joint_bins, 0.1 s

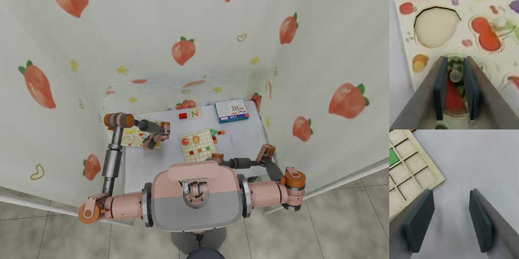R joints 141 -86 -160 -116 22 129 100, 301 -169 54, 48 -21 -85, -41 -91 -1, 34. L joints -17 102 68 -86 86 -57 30, 495 313 23, 32 56 -76, 86 -50 0, 14. Camera -141 5 1346, 46 -2 -89, -8 -100 -2

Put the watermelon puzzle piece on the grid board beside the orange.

128 128 128 128 128 128 128 109 130 128 126 128 131 125 128 14
